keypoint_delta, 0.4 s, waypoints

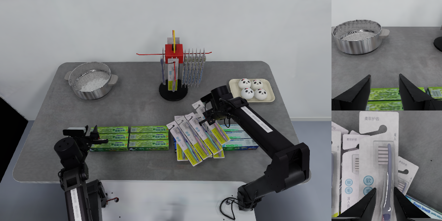R 189 779 488, -14 90 40, 87 -8 49, 20. L -317 710 397, 2 35 94, 100 0 -2, 33. Camera 918, -2 83 56, 100 2 0

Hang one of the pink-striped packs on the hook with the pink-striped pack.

R426417453547430610514425580 L500500500504501500495501500
